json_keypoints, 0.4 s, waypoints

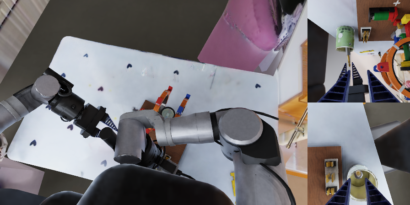R 178 -10 144, -19 -36 -92, -96 26 9, 25. L 268 171 176, -19 -74 -64, 97 -25 0, 30. Camera 140 -12 915, 36 8 -93, 23 -97 0
{"right": {"points": [200.4, 32.6, 253.6, 199.7, -16.1, 141.7, 156.5, -4.4, 145.9]}, "left": {"points": [290.7, 260.7, 252.5, 292.0, 165.2, 175.6, 243.4, 177.7, 175.6]}}

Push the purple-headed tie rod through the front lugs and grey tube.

{"right": {"points": [196.2, 25.8, 236.2, 194.4, -22.6, 124.3, 152.6, -11.1, 128.4]}, "left": {"points": [290.7, 260.5, 252.7, 291.8, 165.1, 175.8, 243.6, 177.6, 175.7]}}
